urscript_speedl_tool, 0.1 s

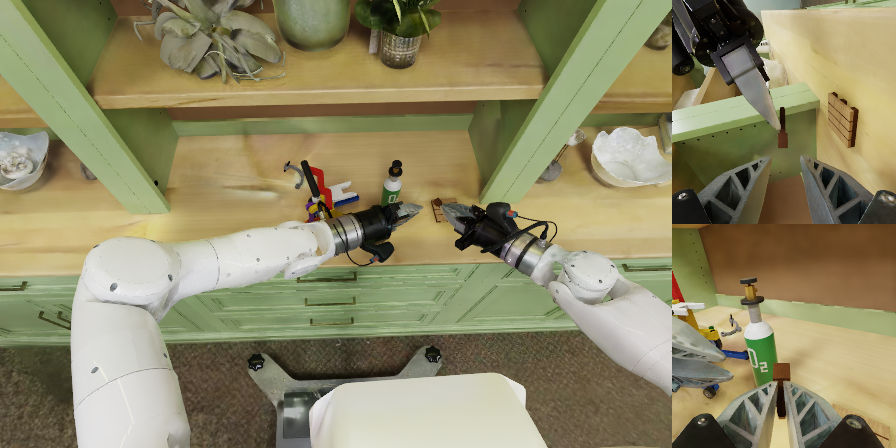R 251 705 440, -63 28 72, 77 10 63, 8. L 177 697 436, 90 17 41, -23 97 12, 22. Camera 809, 0 87 50, 100 0 0

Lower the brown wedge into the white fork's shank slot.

speedl(in_tool([0.000, 0.000, 0.000, 0.00, 0.00, 0.00]), a=5) # right
rq_move(255) # right
speedl(in_tool([-0.003, 0.009, 0.030, 0.00, 0.00, 0.00]), a=5) # left
rq_move(191) # left
